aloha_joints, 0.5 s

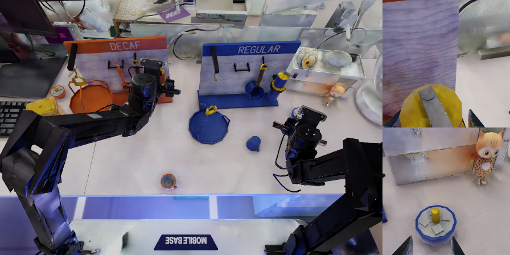R joints -5 103 25 62 21 7, 398 -391 63, 86 -42 -29, -44 -90 0, 31. L joints -28 113 66 30 -19 -3, 514 93 131, 93 -14 -33, -15 -99 -1, 54. Camera 0 -5 716, 48 -2 -88, 1 -100 2
[-0.484, 1.966, 1.144, 0.517, -0.328, -0.060, 0.62, -0.082, 1.797, 0.431, 1.077, 0.362, 0.117, 0.35]

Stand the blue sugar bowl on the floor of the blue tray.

[-0.503, 1.856, 1.058, 0.492, -0.344, -0.066, 0.64, -0.082, 1.797, 0.431, 1.077, 0.362, 0.117, 0.34]
